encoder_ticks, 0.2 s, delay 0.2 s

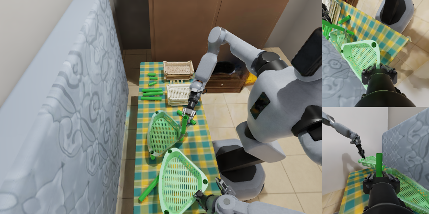R joints -159 -23 72 104 66 40 -15, 407 -115 191, 47 86 -20, 87 -49 -4, 27. L joints 113 23 -54 -105 10 -23 31, 435 291 169, 19 -30 -93, -52 78 -36, 14. Camera 617 415 1119, -7 -60 -80, -99 12 0
241,1789,2863,3232,2800,2502,1879,27,3335,2311,1436,848,2160,1792,2398,14

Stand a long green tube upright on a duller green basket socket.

245,1791,2862,3236,2797,2496,1886,52,3335,2311,1436,848,2160,1792,2398,0
